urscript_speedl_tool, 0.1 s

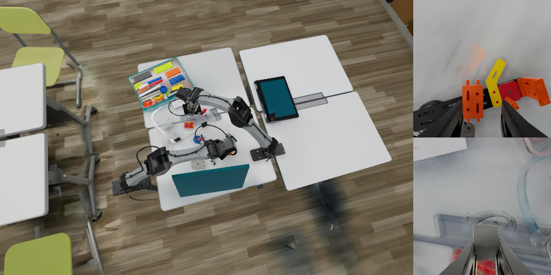R -81 1132 496, -19 98 -2, 95 19 24, 22. L 112 1108 279, 27 90 34, 68 7 -73, 38. Camera 1160, 2 96 29, 100 -2 0

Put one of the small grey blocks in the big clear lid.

speedl(in_tool([0.000, 0.000, 0.000, 0.00, 0.00, 0.00]), a=5) # right
rq_move(210) # right
speedl(in_tool([-0.003, 0.005, -0.001, 0.00, 0.00, 0.00]), a=5) # left
rq_move(157) # left
